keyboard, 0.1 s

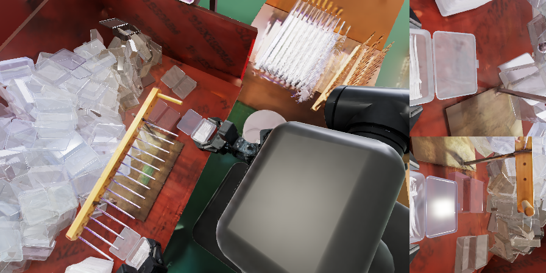R -11 757 234, -76 40 51, 56 0 83, 86. L -204 760 -167, -55 73 41, 60 -1 80, 87. Camera 798, 0 96 27, 100 0 0

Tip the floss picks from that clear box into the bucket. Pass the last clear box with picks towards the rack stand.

R> x13 L> x14
